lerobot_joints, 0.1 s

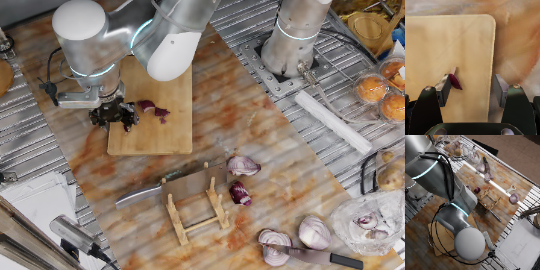R joints 17 -32 -7 115 6 56 -57, 569 -3 28, 0 0 -100, 89 -45 0, 56. Camera 642 543 999, -25 -38 -89, -88 48 4
{"j1.pos": 17.1, "j2.pos": -31.9, "j3.pos": -6.8, "j4.pos": 114.6, "j5.pos": 6.4, "j6.pos": 55.8, "j7.pos": -57.5, "grip.pos": 58}

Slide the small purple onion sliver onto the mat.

{"j1.pos": 15.9, "j2.pos": -33.1, "j3.pos": -6.8, "j4.pos": 113.3, "j5.pos": 6.2, "j6.pos": 57.8, "j7.pos": -57.9, "grip.pos": 58}
